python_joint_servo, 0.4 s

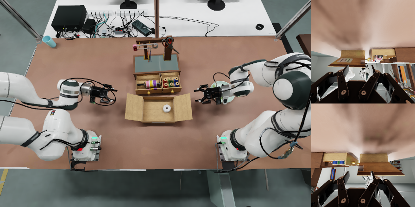R joints 50 6 -44 -161 92 109 16, 307 -271 115, 0 93 -38, -100 0 0, 76. L joints 92 37 -87 -164 -54 145 -35, 309 310 123, -3 -90 -43, 100 -3 -1, 76. Camera -110 8 1027, 37 1 -93, 0 -100 -1
right.servo_j([0.881, 0.101, -0.775, -2.812, 1.602, 1.895, 0.284])
right.gripper.move(0.076)
left.servo_j([1.609, 0.640, -1.520, -2.866, -0.949, 2.533, -0.619])
left.gripper.move(0.076)

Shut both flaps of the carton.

right.servo_j([0.903, 0.146, -0.730, -2.795, 1.681, 1.886, 0.270])
left.servo_j([1.301, 0.853, -1.362, -2.806, -1.168, 2.748, -0.409])
